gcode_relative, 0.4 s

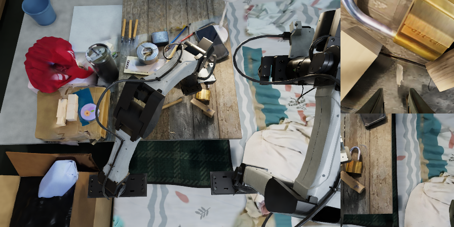R 274 -270 314, 49 -2 -87, -3 -100 1, 98. L 353 -47 44, 2 -1 -100, -95 -31 -2, 25. Camera -14 23 824, 33 0 -95, -2 -100 -1

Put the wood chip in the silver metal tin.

T1 G91 G1 X0.0 Y0.0 Z0.0 A0.0 B0.0 C0.0 S98.2
T2 G91 G1 X-0.7 Y-1.3 Z-15.7 A0.2 B1.2 C0.1 S25.4
